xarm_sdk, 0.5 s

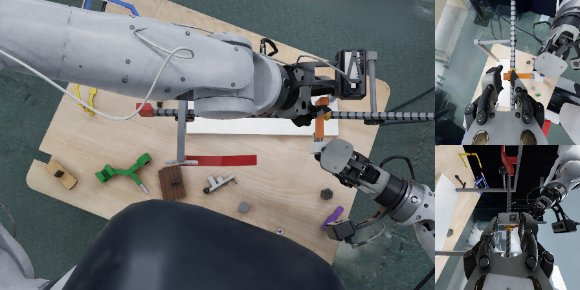R 358 -126 344, 15 99 0, -2 0 100, 44. L 432 -89 388, 32 -63 -71, -92 -38 -8, 14. Camera 193 9 1092, 15 6 -99, 37 -93 0
right.set_servo_cartesian([358.4, -126.1, 344.0, 90.1, 1.1, 171.5])
right.set_gripper_position(313)
left.set_servo_cartesian([432.1, -89.2, 388.5, -173.2, -44.5, -72.6])
left.set_gripper_position(102)

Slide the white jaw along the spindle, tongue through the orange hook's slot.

right.set_servo_cartesian([362.4, -124.3, 344.8, 90.7, 0.2, 170.5])
right.set_gripper_position(0)
left.set_servo_cartesian([432.2, -88.9, 388.5, -173.2, -44.4, -72.6])
left.set_gripper_position(0)
